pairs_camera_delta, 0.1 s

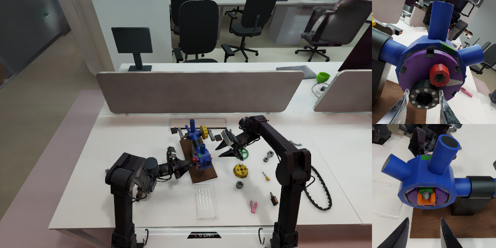R 160 135 851, -83 51 23, -26 -72 64, 35. L 26 189 861, 96 -20 18, 24 32 -92, 34. Camera 890, 0 -67 -74

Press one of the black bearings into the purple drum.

R: position x=+0 y=+0 z=+0 rotation rx=+0.1 ry=+0.1 rz=+0.0 grip=+1 | L: position x=+3 y=-1 z=+0 rotation rx=-0.1 ry=+0.2 rz=-0.1 grip=-34
